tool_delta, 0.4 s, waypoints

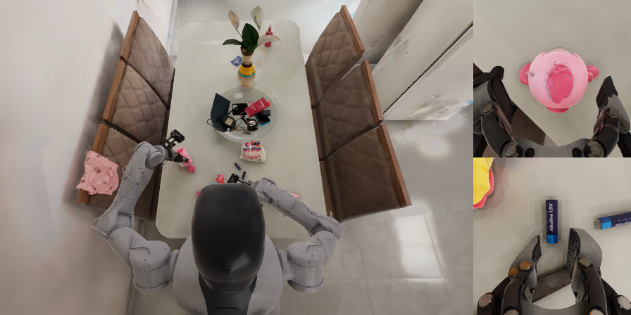R 9 1220 315, -43 87 24, 49 0 87, 31. L -317 1119 481, 31 87 38, 77 0 -64, 101. Camera 1237, -1 93 38, 100 1 0

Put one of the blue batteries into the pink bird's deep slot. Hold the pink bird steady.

R501499505500500500469 L502504508500500500459
